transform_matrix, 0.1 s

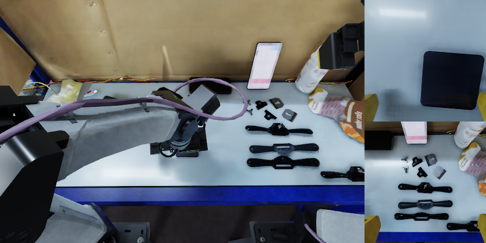R 273 -274 305, 47 1 -88, 1 -100 0, 94. L 235 55 41, 28 3 -96, 9 -100 -1, 94. Camera -20 46 562, 54 -1 -84, -1 -100 0
right matrix: 0.884 0.015 0.468 0.273 0.013 -1.000 0.006 -0.274 0.468 0.001 -0.884 0.305; gripper: 0.094
left matrix: 0.955 0.092 0.283 0.235 0.087 -0.996 0.032 0.055 0.285 -0.006 -0.959 0.041; gripper: 0.094

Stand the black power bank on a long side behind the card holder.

left matrix: 0.945 0.224 0.238 0.251 0.231 -0.973 0.001 0.077 0.231 0.054 -0.971 0.064
